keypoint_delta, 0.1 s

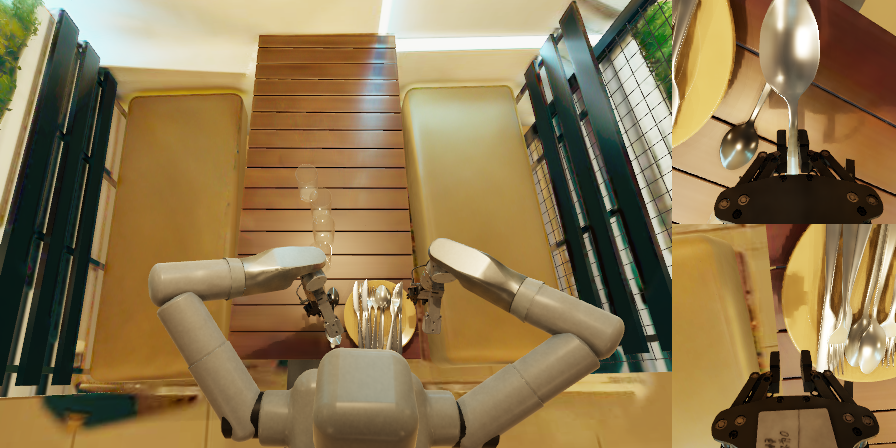R 262 1112 220, -1 98 -17, -100 0 6, 18. L -31 1165 195, 10 97 -24, -88 -3 -47, 10. Camera 1231, 1 92 39, 100 -1 0

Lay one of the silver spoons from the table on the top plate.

R527496520495500501504500501 L507499501519498499499498495
